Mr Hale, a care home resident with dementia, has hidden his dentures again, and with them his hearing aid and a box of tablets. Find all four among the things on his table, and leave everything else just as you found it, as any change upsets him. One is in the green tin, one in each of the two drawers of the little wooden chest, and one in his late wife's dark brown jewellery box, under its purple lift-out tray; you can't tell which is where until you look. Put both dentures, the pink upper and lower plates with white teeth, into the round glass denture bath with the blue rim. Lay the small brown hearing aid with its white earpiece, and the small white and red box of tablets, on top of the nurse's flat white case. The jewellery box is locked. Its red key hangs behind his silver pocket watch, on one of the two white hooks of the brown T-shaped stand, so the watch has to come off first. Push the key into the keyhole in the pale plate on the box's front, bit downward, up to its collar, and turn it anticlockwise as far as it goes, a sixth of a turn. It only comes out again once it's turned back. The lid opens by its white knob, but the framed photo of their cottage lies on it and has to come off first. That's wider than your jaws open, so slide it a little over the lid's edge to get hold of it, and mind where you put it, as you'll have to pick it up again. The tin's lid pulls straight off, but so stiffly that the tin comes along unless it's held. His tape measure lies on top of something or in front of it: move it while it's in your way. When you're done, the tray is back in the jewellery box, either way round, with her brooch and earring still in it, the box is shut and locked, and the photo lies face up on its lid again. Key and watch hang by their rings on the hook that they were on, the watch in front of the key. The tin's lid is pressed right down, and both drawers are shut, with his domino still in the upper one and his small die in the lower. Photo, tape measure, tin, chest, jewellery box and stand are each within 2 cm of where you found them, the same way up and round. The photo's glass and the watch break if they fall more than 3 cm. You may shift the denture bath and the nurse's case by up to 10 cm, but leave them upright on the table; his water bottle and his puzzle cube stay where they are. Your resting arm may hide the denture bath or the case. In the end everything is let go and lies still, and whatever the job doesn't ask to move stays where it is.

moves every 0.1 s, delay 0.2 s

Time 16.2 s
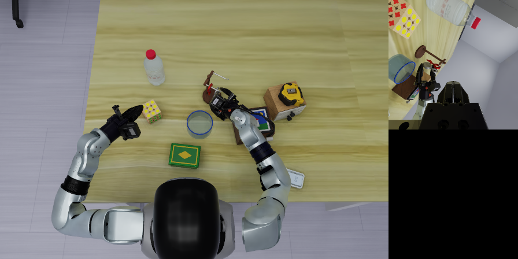C570 R521728368456548576443550435048e559705293 L467698343562525574476416549000e424700268

R502501501499500500490
R502500501499500500490
R501500500500500500490
hold
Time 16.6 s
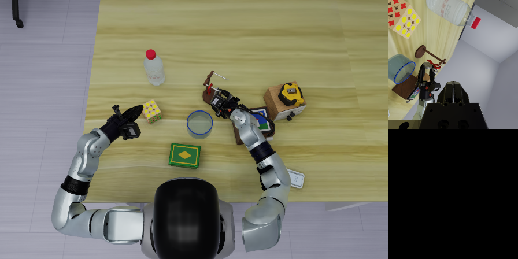C570 R521728368455549575443550434040e559704293 L467698343562525574476416549000e424700268

hold
hold
hold
R501498500
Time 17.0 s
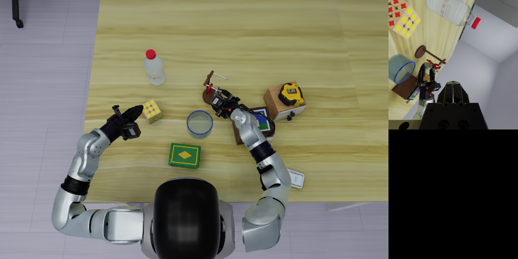C570 R521728368455549575444550434040e559704293 L467698343562525574476416549000e424700268

R501495500
R503494499
R503494498
R504494498
R505496496
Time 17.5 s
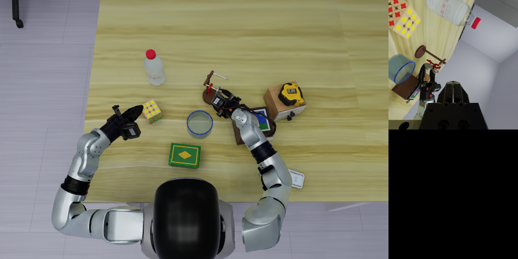C570 R522727368456549575444550435040e560704293 L467698343562525574476416549000e424700268

R506497496
R506496496
R506496496
R507497496
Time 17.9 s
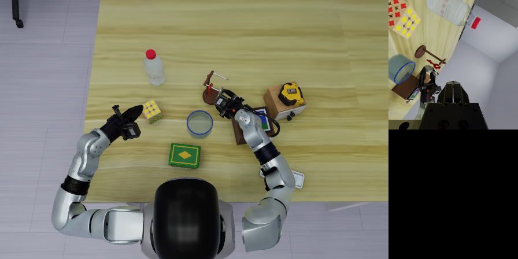C570 R524726367456549575444550434040e562704292 L467698343562525574476416549000e424700268

R509498496
R512498496
R512498502
R510497508
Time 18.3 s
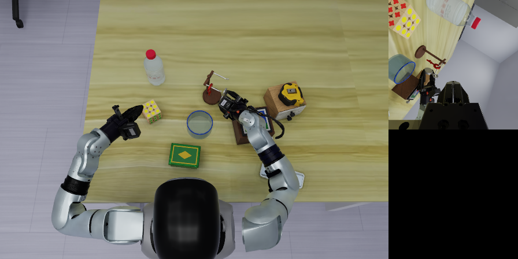C570 R528726365457550575444550434040e565703291 L467698343562525574476416549000e424700268

R508498517
R507498523500500501490
R505499526
R506502526
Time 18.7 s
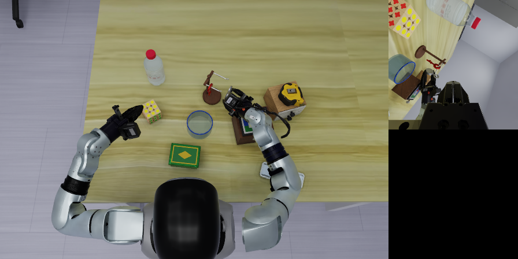C570 R531725368456549575443550434040e565702292 L467698343562525574476416549000e424700268

R505504516
R504504506
R500502500
R497500500
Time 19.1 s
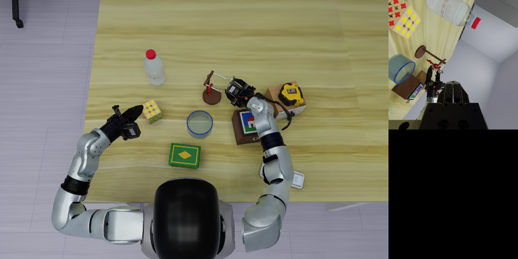C570 R534725376456549575442549435040e560699297 L467698343562525574476416549000e424700268

R498500500
R498500500
R498499500
hold
